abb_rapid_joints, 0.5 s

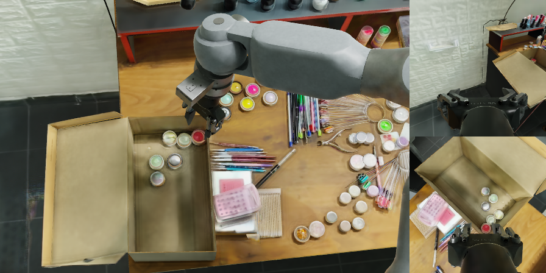R joints -144 -73 96 81 36 -15 -68, 462 10 156, -15 19 -97, 81 59 -1, 48. L joints 135 -41 -113 -91 -39 22 75, 296 595 266, 72 -37 -59, -46 -89 -1, 102. Camera 94 63 1201, 32 -6 -95, -18 -98 0
T_ROB_R: MoveAbsJ [-143.6,-73.0,95.5,81.1,35.5,-14.9,-67.6], vmax, fine, tool0;
T_ROB_R: g_MoveTo 48.1;
T_ROB_L: MoveAbsJ [135.1,-41.0,-112.6,-91.3,-38.7,22.5,75.4], vmax, fine, tool0;
T_ROB_L: g_MoveTo 101.8;

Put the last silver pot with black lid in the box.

T_ROB_R: MoveAbsJ [-143.5,-69.2,93.9,77.2,33.6,-7.3,-70.4], vmax, fine, tool0;
T_ROB_R: g_MoveTo 48.6;
